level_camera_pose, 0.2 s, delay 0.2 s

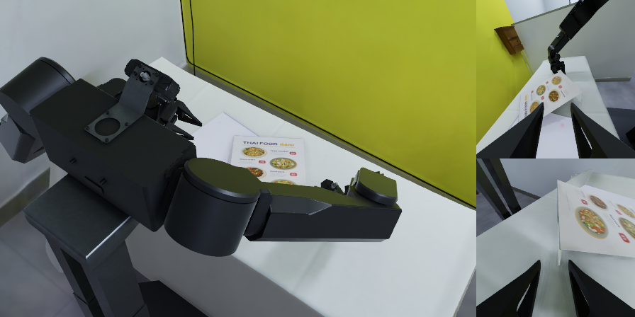R 189 1120 790, -86 51 8, 7 -4 100, 44. L -116 962 942, 90 20 -39, -43 19 -88, 43. Camera 1153, 0 75 66, 100 0 0
R547780447414551508507496600044 L471740485590520461457519412043

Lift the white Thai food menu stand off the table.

R539783448413548509507495600000
